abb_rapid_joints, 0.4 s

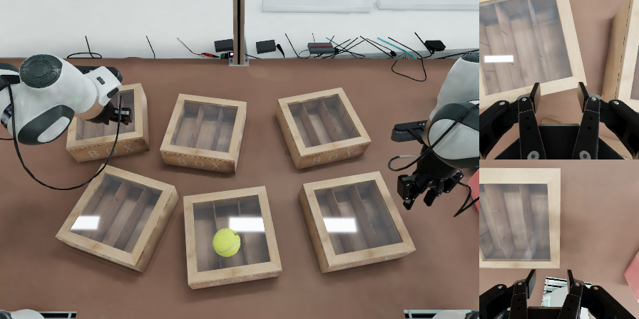R joints 13 -20 4 -152 4 114 6, 284 -424 196, -31 -5 -95, 16 -99 0, 50. L joints -12 7 -3 -139 28 167 -40, 554 355 162, 39 0 -92, -3 -100 -1, 54. Camera -4 1 881, 51 0 -86, 0 -100 0
T_ROB_R: MoveAbsJ [13.4,-20.2,3.9,-152.5,3.8,114.0,5.8], vmax, fine, tool0;
T_ROB_R: g_MoveTo 50.1;
T_ROB_L: MoveAbsJ [-12.2,6.8,-3.1,-139.5,28.2,166.9,-40.5], vmax, fine, tool0;
T_ROB_L: g_MoveTo 54.1;

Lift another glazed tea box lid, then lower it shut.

T_ROB_R: g_MoveTo 49.7;
T_ROB_L: MoveAbsJ [-15.8,10.8,-5.5,-133.8,26.7,163.0,-42.1], vmax, fine, tool0;
T_ROB_L: g_MoveTo 54.6;
